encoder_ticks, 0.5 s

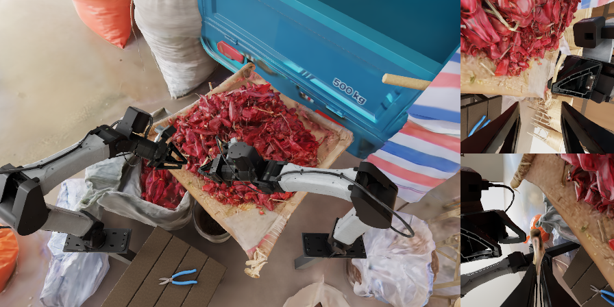R joints 64 94 59 7 -10 82, 185 48 659, 23 86 -46, -7 -46 -89, 7. L joints -31 80 57 -34 54 -38, 203 120 668, -14 -85 -50, -9 -49 87, 44. Camera -193 -25 1428, 50 -1 -87, 2 -100 3
2779,3115,2719,2125,1938,2986,7,1695,2961,2695,1662,2659,1620,44

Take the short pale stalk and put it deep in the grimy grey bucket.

2805,3133,2689,2183,1912,3010,4,1685,2973,2701,1682,2669,1587,44
